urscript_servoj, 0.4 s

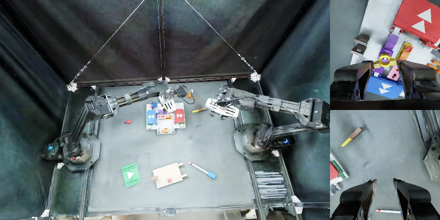R joints -28 -22 36 1 75 91, 97 -256 152, -1 0 -100, -48 -88 0, 28. L joints 25 39 -26 0 79 1, 207 2 67, 0 1 -100, -93 -37 0, 37. Camera -269 8 1036, 44 -1 -90, -5 -100 -2
servoj([-0.4846, -0.3815, 0.6287, 0.0261, 1.3150, 1.5940]) # right
rq_move(145) # right
servoj([0.4289, 0.6758, -0.4564, 0.0053, 1.3719, 0.0143]) # left
rq_move(109) # left

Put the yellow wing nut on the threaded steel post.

rq_move(147) # right
servoj([0.4281, 0.6766, -0.4434, 0.0058, 1.3546, 0.0218]) # left
rq_move(255) # left
